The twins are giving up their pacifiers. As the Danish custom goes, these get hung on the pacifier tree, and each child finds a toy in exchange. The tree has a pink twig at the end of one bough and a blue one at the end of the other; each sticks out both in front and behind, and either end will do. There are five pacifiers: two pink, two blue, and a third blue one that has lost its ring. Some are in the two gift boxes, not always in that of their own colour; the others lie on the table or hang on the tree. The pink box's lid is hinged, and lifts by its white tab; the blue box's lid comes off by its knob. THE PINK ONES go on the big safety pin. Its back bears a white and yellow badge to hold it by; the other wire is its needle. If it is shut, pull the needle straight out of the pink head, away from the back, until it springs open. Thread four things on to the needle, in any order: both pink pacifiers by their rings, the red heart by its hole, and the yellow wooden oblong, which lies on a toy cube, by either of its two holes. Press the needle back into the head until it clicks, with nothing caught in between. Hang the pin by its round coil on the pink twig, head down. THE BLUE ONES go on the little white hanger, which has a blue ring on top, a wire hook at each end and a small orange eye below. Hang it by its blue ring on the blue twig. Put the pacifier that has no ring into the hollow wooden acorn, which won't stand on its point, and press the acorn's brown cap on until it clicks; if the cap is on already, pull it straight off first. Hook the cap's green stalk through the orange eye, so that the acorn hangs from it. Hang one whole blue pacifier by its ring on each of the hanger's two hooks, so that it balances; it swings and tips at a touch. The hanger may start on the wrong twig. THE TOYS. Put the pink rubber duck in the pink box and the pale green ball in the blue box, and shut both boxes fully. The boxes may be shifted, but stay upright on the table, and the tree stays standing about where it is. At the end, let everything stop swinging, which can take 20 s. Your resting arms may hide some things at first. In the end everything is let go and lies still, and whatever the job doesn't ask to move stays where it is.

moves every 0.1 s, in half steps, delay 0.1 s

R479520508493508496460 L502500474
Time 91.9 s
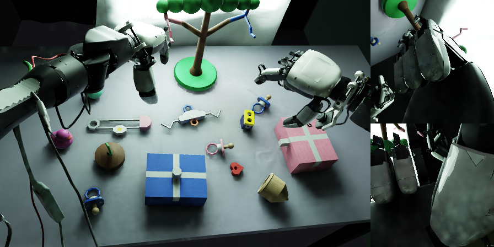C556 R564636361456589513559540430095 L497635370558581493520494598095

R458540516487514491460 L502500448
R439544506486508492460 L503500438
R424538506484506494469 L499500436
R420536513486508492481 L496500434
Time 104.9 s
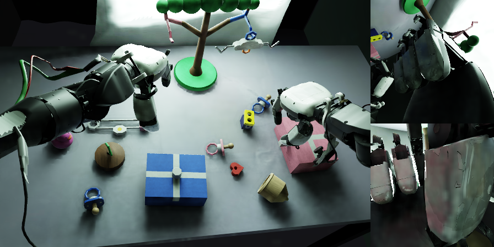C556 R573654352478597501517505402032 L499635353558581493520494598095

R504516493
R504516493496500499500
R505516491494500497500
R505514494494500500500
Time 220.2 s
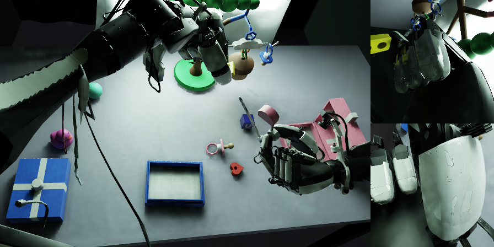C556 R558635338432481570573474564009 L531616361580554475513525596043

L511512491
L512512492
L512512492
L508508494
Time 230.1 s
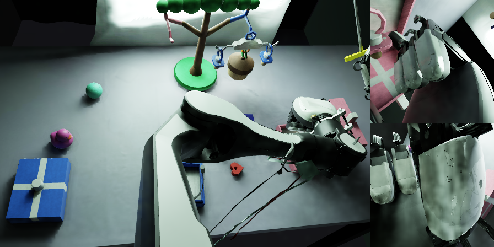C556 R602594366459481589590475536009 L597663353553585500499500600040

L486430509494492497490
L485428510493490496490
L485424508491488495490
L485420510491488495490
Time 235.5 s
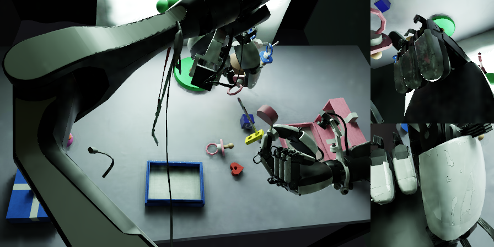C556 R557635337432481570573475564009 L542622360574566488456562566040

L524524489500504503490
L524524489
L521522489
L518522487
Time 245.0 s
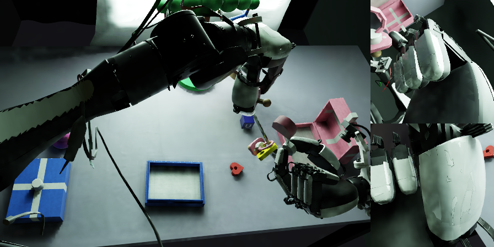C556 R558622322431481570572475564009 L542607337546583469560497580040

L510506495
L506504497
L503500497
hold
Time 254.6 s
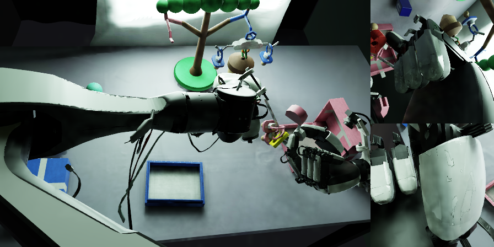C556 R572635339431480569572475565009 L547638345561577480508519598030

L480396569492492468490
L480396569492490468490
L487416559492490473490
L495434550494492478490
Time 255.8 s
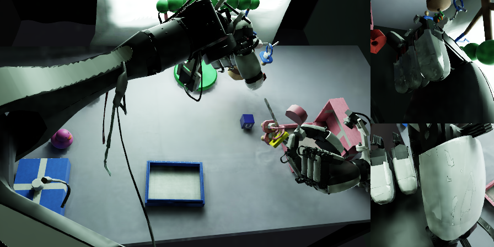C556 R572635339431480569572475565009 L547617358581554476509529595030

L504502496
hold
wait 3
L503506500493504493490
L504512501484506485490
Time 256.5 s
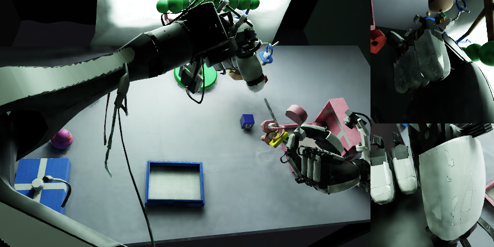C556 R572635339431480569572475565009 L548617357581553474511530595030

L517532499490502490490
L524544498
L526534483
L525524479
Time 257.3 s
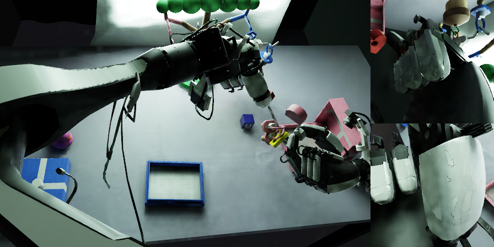C556 R572635339431481570572475564009 L554627355584547471513534593030

L511514491
L508510494
L508510497
L510512495
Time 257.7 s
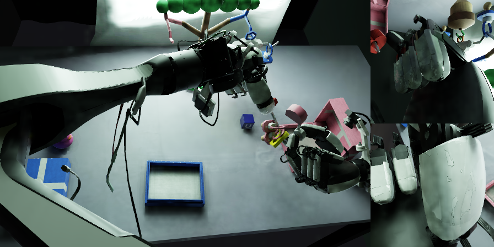C556 R572635339431480570572475564009 L557630354583547470514534593030

L510514493
L510514493
L508510494
L504506496
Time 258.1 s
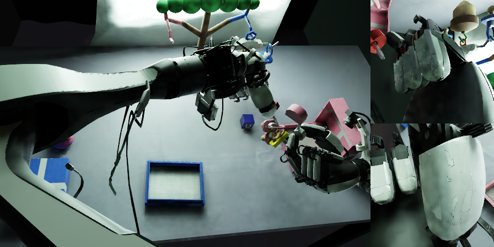C556 R572635339431480570572475564009 L558632353583547470514534593030

hold
hold
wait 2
L500500500501500501527
L500500500501500501527
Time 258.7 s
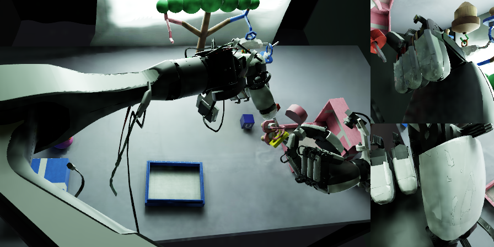C556 R572635339431480570572475564009 L559633352583547470514534593030

L500500500500500500518
L500500500500500500513
L499500501500500500509
L499500501500500500506
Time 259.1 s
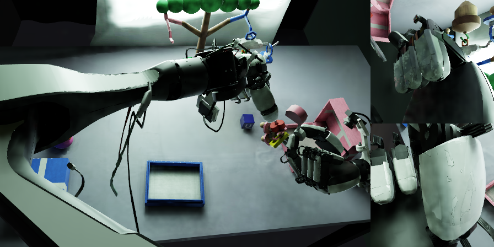C556 R572635339431480569572475565009 L559633352583547470514534593045

L499500501500500500505
L500500500500500500505
hold
L485484508
L469468515
L460456526
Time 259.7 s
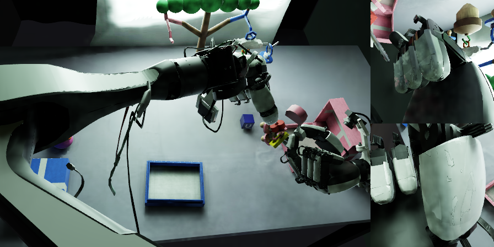C556 R572635339431480569572475565009 L557631351582547467516536592047

L453454530
L459484538507498496460
L465512547512500490460
L472518539518506484465
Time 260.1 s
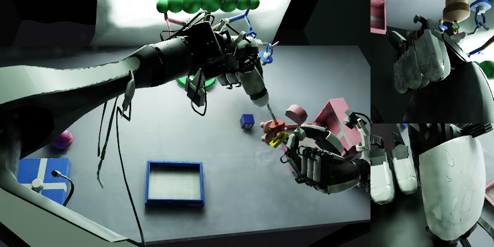C556 R572635339431480569572475565009 L552626357583546469518531593030

L479508532521510481481
L479494519523514478495
L476488511523516478500
L470492500523518481500
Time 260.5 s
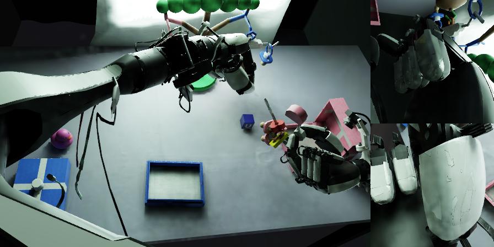C556 R572635339431480569572475565009 L548627361586540467529514594000

L467496497523520481500
L469506495522522482500
L470514497521524484500
R472500498 L476520499518526487500
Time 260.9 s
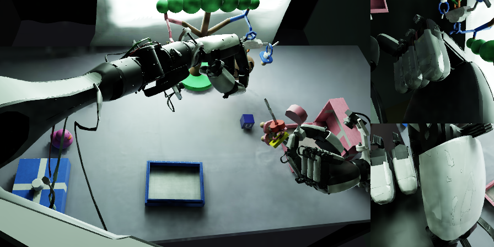C556 R572635339431480569572475565009 L543627360585534459545495589000

R446500496 L483524503515526490500
R452498493 L494516503510518493500
R456496492 L501512501507516493500
R457498493 L501512499507518493500
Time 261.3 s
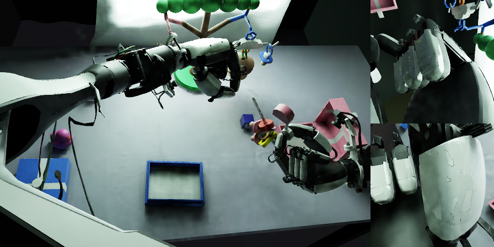C556 R564635338431481570572475564009 L540631360579533449558483579000

R459498494 L503514500505518494500
R463496493 L501512501504514496500
R477498495 L503506503503508497500
R490498496 L507508496503506497500
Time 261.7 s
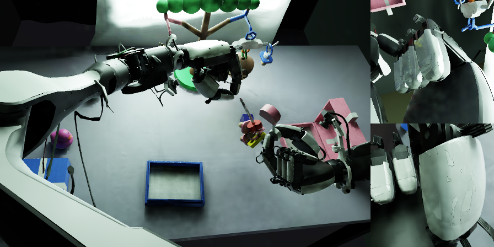C556 R558635338431480570572475564009 L540633360575533443565479573000

R496500499 L511510491503506497500
L511510488501508499500
L512508490501506499500
L511508491501506499500
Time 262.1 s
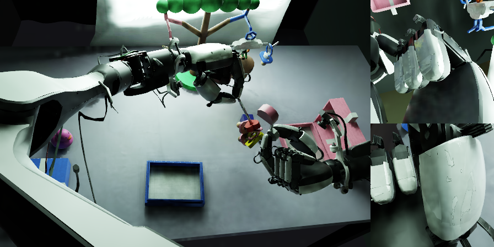C556 R557635338431480570572475564009 L541634358573533440567477570000

L511510491500506497500
L508506494
L504504496
hold
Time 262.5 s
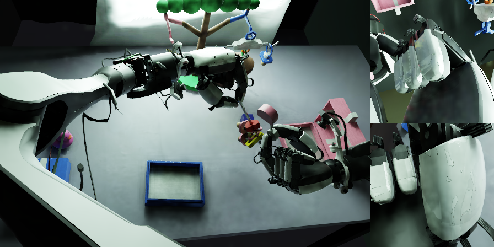C556 R557635338431480570572475564009 L543635357572533438569476568000

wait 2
L518514489
L535526478
L538510462
L534488458497506500500
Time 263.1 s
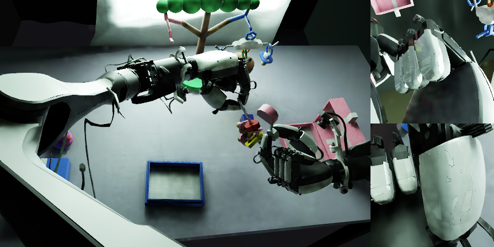C556 R557635338431480570572475564009 L546638355572533440568475569000

L528476461
L520474472
L515478478
L516482480
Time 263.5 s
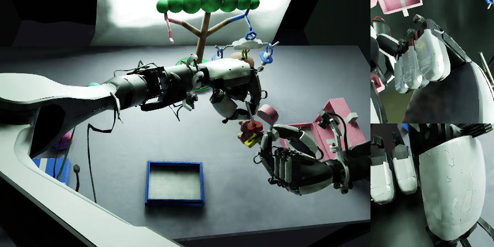C556 R557635337431480569572475565009 L550636349571534439570477568000

L518484481
L518486481
L514488485
L514490485
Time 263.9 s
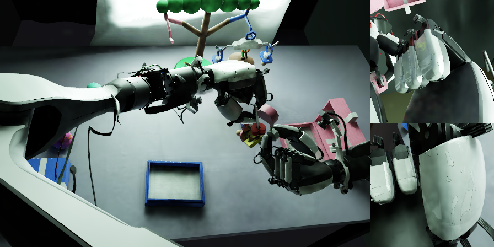C556 R557635337431480569572475565009 L552635347571534439570477568000

L514490485
L515490484
L518490481
L516490482
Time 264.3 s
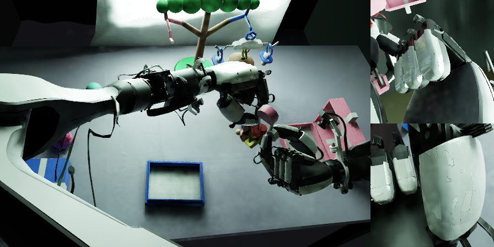C556 R557635337431480569572475565009 L553635346572535440569477569000

L516490482497504494500
L518488484497504494500
L515490484497504494500
L515490484497506494500
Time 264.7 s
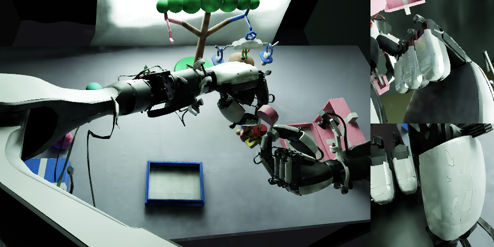C556 R557635337431480569572475565009 L553635346572535440568477569000

L516488482497506494500
L515490487498504496500
L514490488498504496500
L511492488
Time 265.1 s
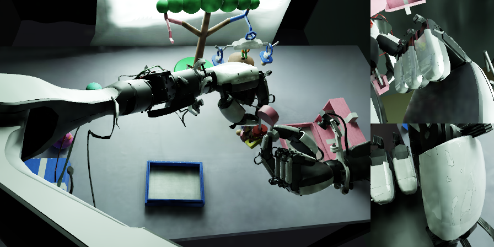C556 R557635337431480569572475565009 L554635345572534439569478569000

L508494491
L505496494
L505496494
L505496494
L504496496
L504498496
L504498496
L504496496
L506496497
L504498496
L504498496
L504496496
L489504515
L476508529
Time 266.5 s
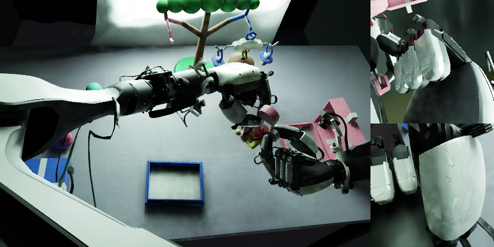C556 R557635337430479569572475565009 L554634345571534439569477568000

L474510533
L472520539
R501502496 L468528544503494506500
R503500494 L465532544503492508500
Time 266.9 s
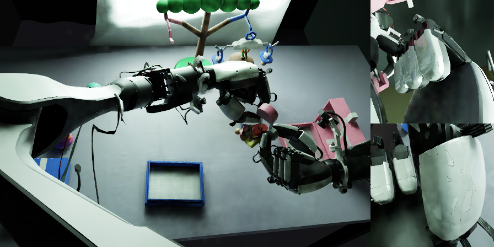C556 R557635338431480570573475564009 L553634346570529435571475565000

R503496494 L463534545505490510500
R501496496 L462534544505490510500
R500496497 L462532541503490511500
L463532540503490511500
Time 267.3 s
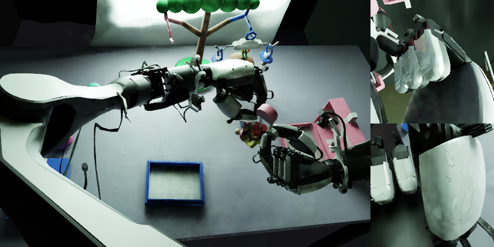C556 R557635338431480570573475564009 L552635349570528434571474565000

L463530540503490511500
L462530541503490511500
L465526538506490511500
L467524532506488511500
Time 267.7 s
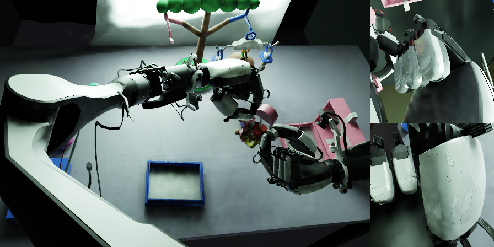C556 R557635338431480570572475564009 L551637351570528434572474565000

L468522528503490511500
L467520527503490511500
L468520528505490510500
L468520528503490511500
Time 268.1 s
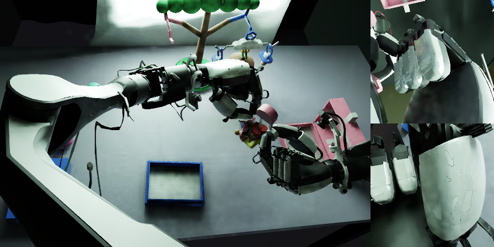C556 R557635338431480570572475564009 L551638351570528434572474565000

L474514522503492508500
L484506515502494504500
L492504506
L497504503
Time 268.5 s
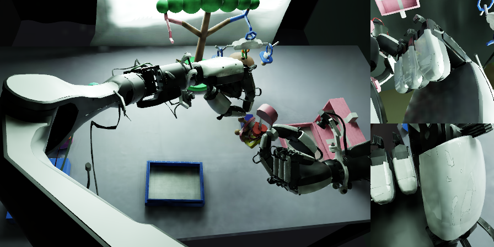C556 R557635338431480570572475564009 L548640354571532437570476567000

hold
hold
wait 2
L474492487
L447486475
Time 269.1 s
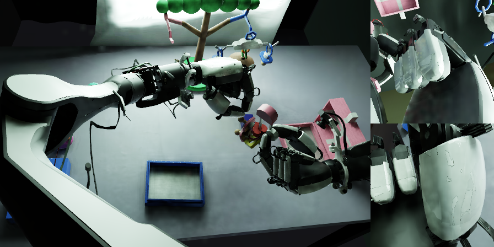C556 R557635338431480570572475564009 L547640354571532437570476567000

L434482474
R497498509511500494496 L428480474
R494494516521500489496 L428478471
R492490520524500489496 L431480471
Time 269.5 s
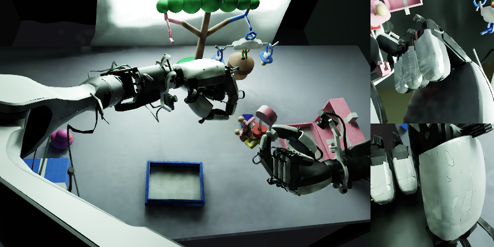C556 R556635338430479568571470564009 L536637349571531437570476567000

R491486524524500489496 L430480473
R492486526526500489496 L428478471
R492486526525500491496 L432480473
R492486526524502489496 L432480473
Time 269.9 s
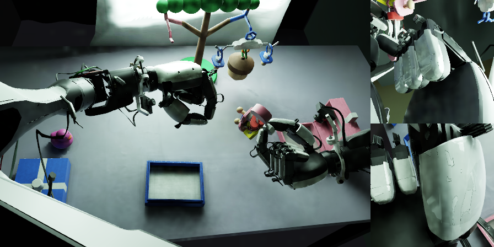C556 R555633341427474563567455559009 L523634343571531437570476567000

R491486527525502491496 L430478470
R494486527525502491496 L432480470
R491488527525502491496 L431480471
R490488529525502491496 L430480470
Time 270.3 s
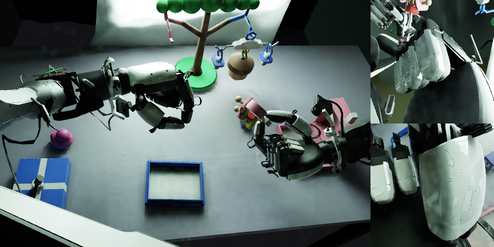C556 R553632344424469558563441551009 L511631338571531437570476568000

R491486527524502492496 L434480471
R488484530529502489496 L460488484
R486484536534504487496 L483494495
R482484540538506489496 L497498500
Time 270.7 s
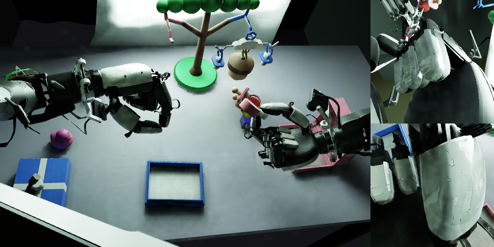C556 R551630348421465551557428539009 L501628334572532438570477568000

R477484539538504489496
R473488535536504487496
R469486534536504490496
R464490532536504490496
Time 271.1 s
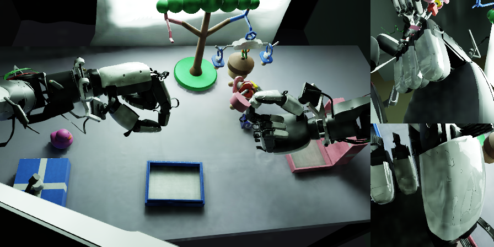C556 R548628354418460542550415517009 L501628334572532438569476568000

R461494530536502490496
R459496527536502490496
R459498527535504492496
R456500524535504492496
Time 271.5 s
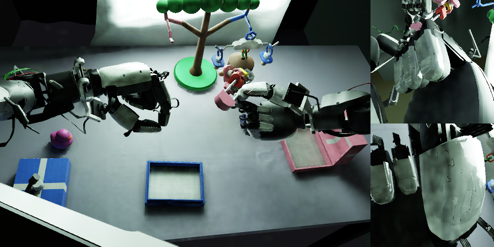C556 R540628359414457529542410491009 L501628334572532438569476568000

R454504520534504490496
R451506517535504489496
R450506516535504489496
R451506515535502489496
